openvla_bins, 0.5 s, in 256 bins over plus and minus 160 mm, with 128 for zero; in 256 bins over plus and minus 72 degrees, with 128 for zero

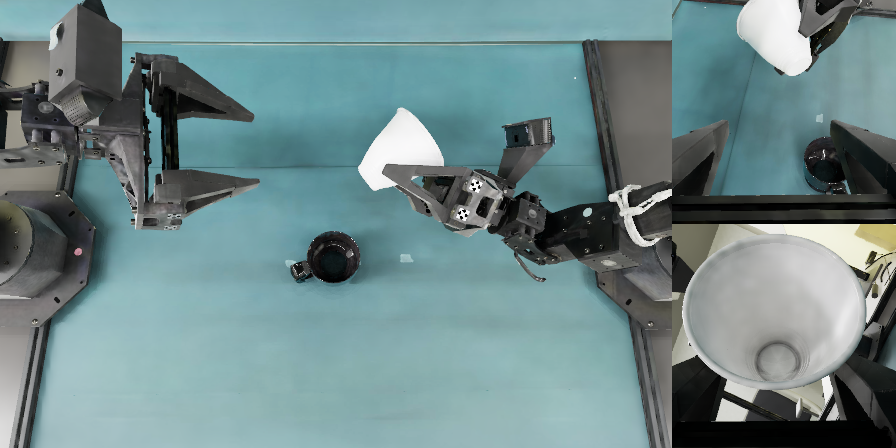R 58 -58 509, -92 -37 -15, -10 -14 98, 54. L -87 -73 441, 90 0 43, 13 95 -28, 64. Camera 688, 0 -28 -96

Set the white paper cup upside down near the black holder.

99 109 118 76 94 163 200 156 121 141 127 111 131 255
